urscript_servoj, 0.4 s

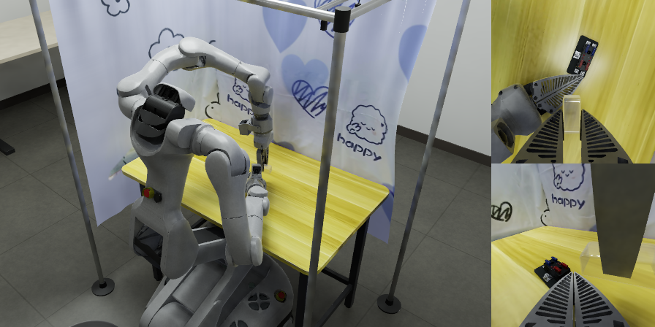R joints -89 -24 -25 -118 15 -21 10, 466 68 19, 68 65 -34, 66 -74 -10, 0. L joints -38 14 115 -91 82 -68 7, 468 5 97, 5 -3 -100, 96 29 4, 32. Camera -849 -995 1239, 63 53 -56, 64 -77 0
servoj([-1.5475, -0.4269, -0.4419, -2.0631, 0.2545, -0.3646, 0.1726]) # right
rq_move(255) # right
servoj([-0.6574, 0.2491, 2.0013, -1.5815, 1.4268, -1.1783, 0.1146]) # left
rq_move(188) # left

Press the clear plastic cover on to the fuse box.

servoj([-0.7383, 0.4410, 2.0773, -1.7355, 1.3277, -1.1226, 0.0081]) # left
rq_move(199) # left
